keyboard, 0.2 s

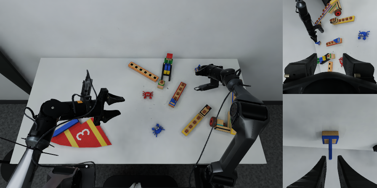R 345 821 545, -19 71 68, -97 -1 -26, 18. L -76 602 234, 81 52 29, -29 77 -58, 53. Camera 884, 1 91 42, 100 -1 0

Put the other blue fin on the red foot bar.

R> f1 x1 L> x1
